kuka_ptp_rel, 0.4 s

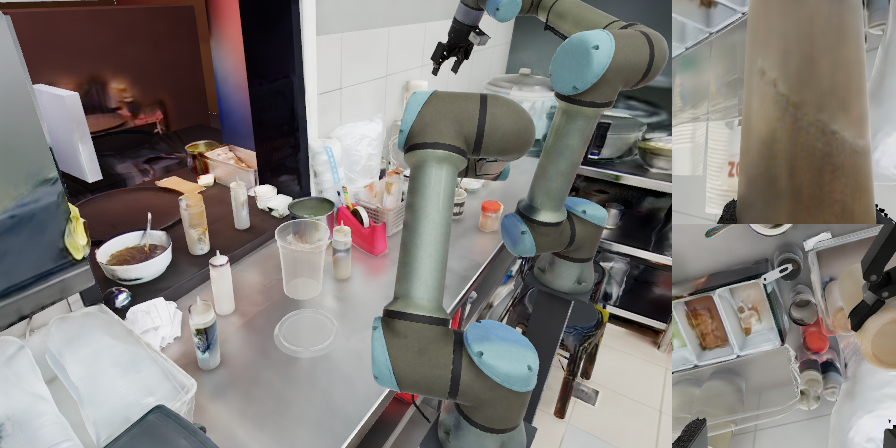R joints 52 -97 82 -96 -83 -18, 506 -493 487, 36 -11 -93, 30 95 0, 87. L joints 23 -51 81 -196 -72 -4, 544 -410 340, 65 -72 -24, 74 68 0, 62. Camera -100 873 732, 53 -70 -48, -80 -61 0

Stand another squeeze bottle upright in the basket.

R: GRIP(87.6)
L: PTP_REL {A1 0.28, A2 2.16, A3 -0.68, A4 -1.47, A5 -0.27, A6 0.07}
L: GRIP(22.5)
